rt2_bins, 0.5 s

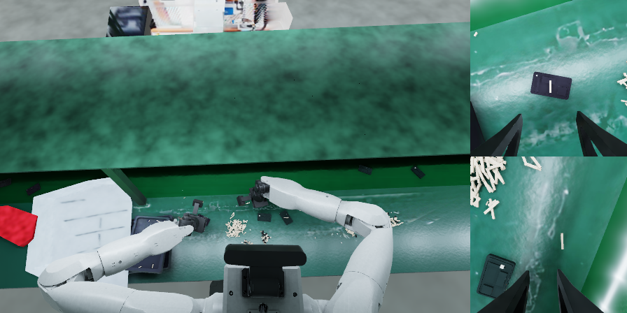R 497 -16 45, -5 14 -99, 96 29 -1, 30. L 394 259 85, 36 -9 -93, -24 -97 0, 59. Camera 54 49 1387, 47 3 -88, 1 -100 -2

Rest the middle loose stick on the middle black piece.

0 130 132 119 128 128 131 166 126 127 131 128 124 127 86
